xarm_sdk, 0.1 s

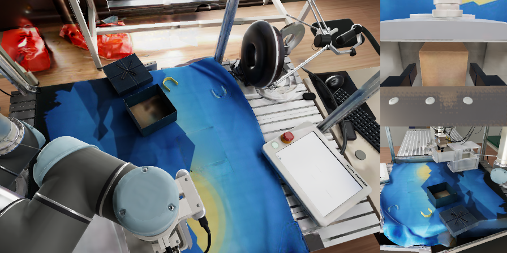R 460 -214 163, 0 0 -100, 18 -98 0, 72. Camera 478 -272 815, 17 43 -89, 97 -24 7
arm.set_servo_cartesian([459.7, -214.2, 163.0, -179.7, 0.2, 10.7])
arm.set_gripper_position(555)

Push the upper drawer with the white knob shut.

arm.set_servo_cartesian([461.3, -213.7, 194.2, -179.8, 0.1, 10.7])
arm.set_gripper_position(556)
